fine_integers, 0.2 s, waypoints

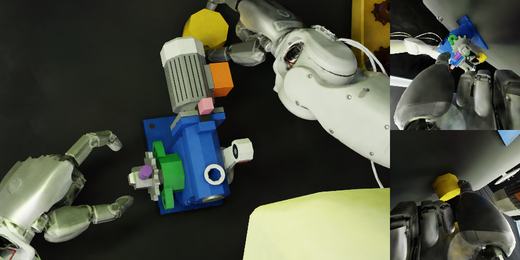R 577 -50 33, 12 49 -87, -98 21 -1, 62, tips -55 -62 201, -53 -136 201, -22 -77 100, -1 -79 92, 17 -86 81. L 319 116 105, 19 -88 -44, 98 21 1, 63, tips -55 62 199, -53 137 200, -21 76 100, 0 78 94, 19 84 83. Camera 140 211 900, 29 -24 -93, -3 -97 24
57712,-4970,3285,-16977,20907,4383,6180,-5518,-6180,20115,-5251,-13622,20102,-2167,-7716,9956,-129,-7937,9205,1661,-8550,8068,31892,11568,10482,13463,16495,-8292,6291,-5457,6247,19902,-5279,13658,20014,-2052,7618,9970,-16,7770,9399,1872,8447,8290

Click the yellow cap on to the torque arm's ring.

57710,-5004,5075,-16967,20926,4364,1812,-5522,-6171,20116,-5241,-13602,20102,-2167,-7717,9955,-132,-7942,9200,1658,-8554,8065,32079,15200,8879,15279,17601,-7266,6631,-5446,6270,19901,-5265,13629,20014,-2044,7607,9982,-16,7771,9399,1872,8448,8289
